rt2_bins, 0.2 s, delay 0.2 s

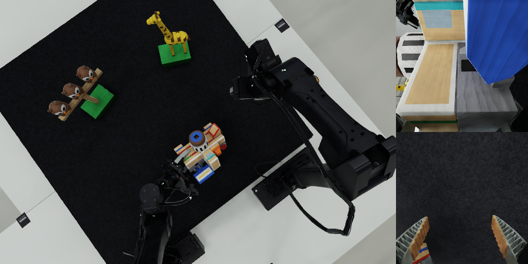R 350 -274 136, 18 14 -97, -49 -85 -21, 72. L 273 4 111, 30 -91 -28, -52 9 -85, 62. Camera 294 -49 833, 5 -3 -100, -57 -82 0

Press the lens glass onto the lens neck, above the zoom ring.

0 127 111 125 126 127 121 53 128 128 127 124 140 128 139
